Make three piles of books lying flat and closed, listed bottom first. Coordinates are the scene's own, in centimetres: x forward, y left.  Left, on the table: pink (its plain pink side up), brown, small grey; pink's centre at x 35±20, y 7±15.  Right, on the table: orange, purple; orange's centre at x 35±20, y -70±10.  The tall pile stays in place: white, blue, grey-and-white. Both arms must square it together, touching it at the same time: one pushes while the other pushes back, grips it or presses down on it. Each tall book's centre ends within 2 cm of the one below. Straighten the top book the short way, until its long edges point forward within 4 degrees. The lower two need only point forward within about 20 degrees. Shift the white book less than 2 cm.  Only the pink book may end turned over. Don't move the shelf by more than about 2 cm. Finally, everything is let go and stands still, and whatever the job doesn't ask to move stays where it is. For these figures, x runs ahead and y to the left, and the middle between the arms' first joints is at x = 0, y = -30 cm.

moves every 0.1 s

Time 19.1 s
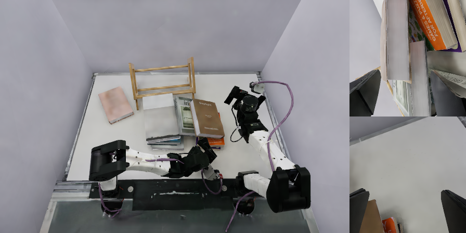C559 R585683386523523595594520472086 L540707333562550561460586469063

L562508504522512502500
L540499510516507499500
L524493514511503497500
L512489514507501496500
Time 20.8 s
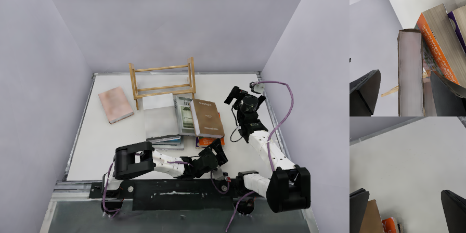C559 R585683386523523595594520472086 L556713336568539562457590491063

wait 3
L500504509
L500507517
L500508517
L500506517
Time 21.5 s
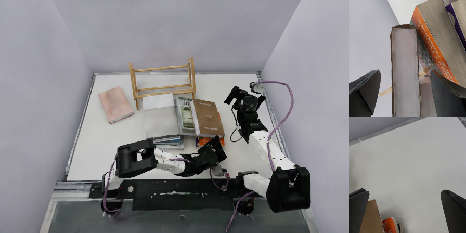C559 R585683386523523595594520472086 L555715342565540564455589490063

L503501513
L505498511500503498500
L505497508500503497500
L504498506500502498500
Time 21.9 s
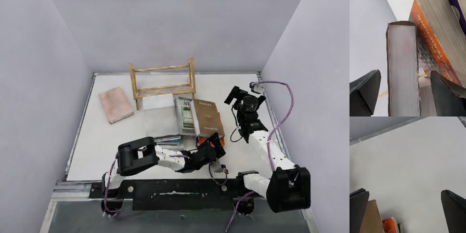C559 R585683386523523595594520472086 L555716346566540564455589490063

L504498505
L504499506
L503499507
L503499508
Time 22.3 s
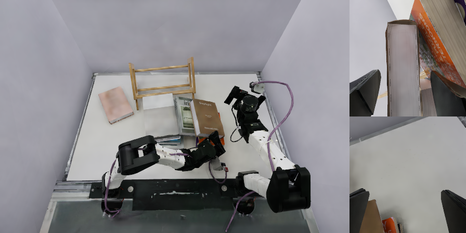C559 R585683386523523595594520472086 L555716348566540564455589490063

L503498506
L504498503
L504497500
L504497498
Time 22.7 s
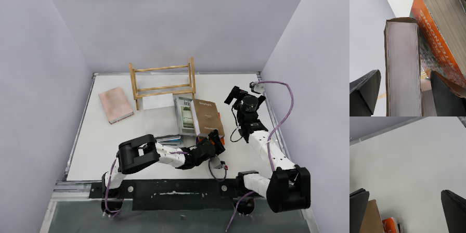C559 R585683386523523595594520472086 L555716350566540564455589490063

L503498498
L503498498
L503498498
L503498498
L503498498
L503498498
L503498498
L502499499
hold
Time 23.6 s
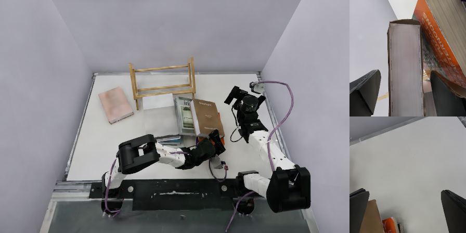C559 R585683386523523595594520472086 L555716350567540563456589491063

hold
hold
hold
L500500499500501500460
L500500499500501500460
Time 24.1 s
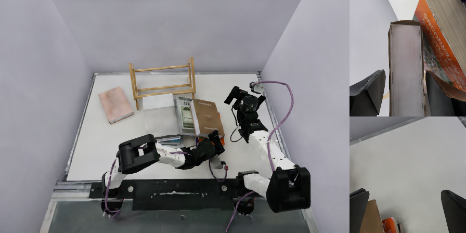C559 R585683386523523595594520472086 L556715349567539562456589491045

L500500499500500500460
L499500500500500500462
L499500500500500500462
L499500500500500500462
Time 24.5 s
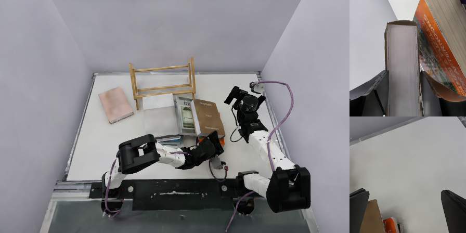C559 R585683386523523595594520472086 L556716349568539562456589491038

L500496500
L501491499
L503478497501500501490
L504464496502500501490
L484446496
L461431498502499499490
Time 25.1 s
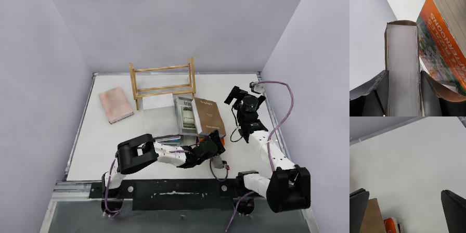C559 R585683386523523595594520472086 L556711349567542562454588491038

L436422499502498496490
L421426502501496495490
L410447508500493494490
L407467509499492495490
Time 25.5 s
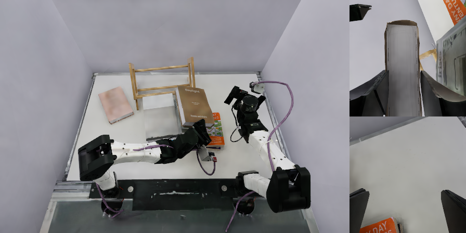C559 R585683386523523595594520472086 L537688350568534565463592491038

L405483508498491494490
L406488508497490492490
L407487509497489488490
L408487509497488485490
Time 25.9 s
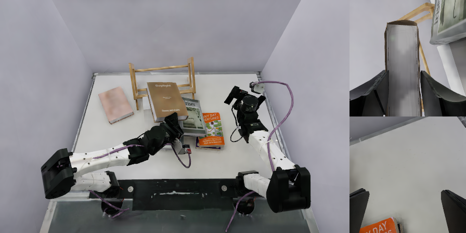C559 R585683386523523595594520472086 L503679355562527574474596487038

L410490508496489485490
L411495507496490485490
L414501509495491486490
L417509511494493486490
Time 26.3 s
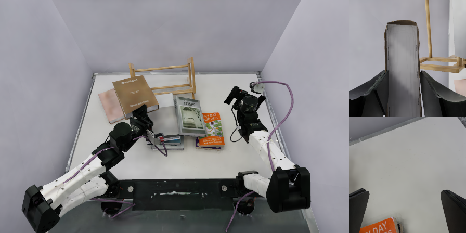C559 R585683386523523595594520472086 L471672361551514585494599487038

L426522519493496488490
L435533525493500488490
L452546535494505490490
L465550542497509491490
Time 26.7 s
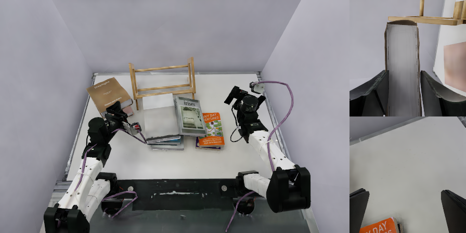C559 R585683386523523595594520472086 L442682372539517591506598479038

L477549549501511493490
L483541553507512495490
L485530550512510497490
L485518547517508500490
